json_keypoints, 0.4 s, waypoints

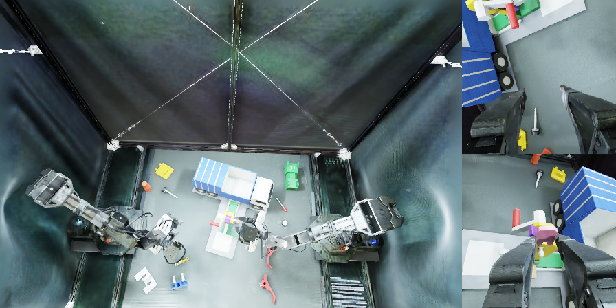R 21 -34 181, 42 79 -45, 89 -25 38, 20. L -5 190 161, 32 -52 -79, -73 40 -55, 40. Camera -218 11 1257, 44 -2 -90, 3 -100 3
{"right": {"points": [-29.1, -128.5, 235.2, 3.3, -28.6, 173.9, 38.6, -38.6, 189.1]}, "left": {"points": [-43.5, 251.6, 256.7, -27.0, 201.4, 144.8, 17.0, 177.6, 178.1]}}

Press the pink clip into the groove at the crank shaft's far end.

{"right": {"points": [-31.1, -127.4, 233.0, 4.3, -28.4, 172.9, 33.3, -36.5, 185.5]}, "left": {"points": [-43.4, 251.6, 256.5, -27.0, 201.7, 144.4, 17.4, 177.5, 178.2]}}
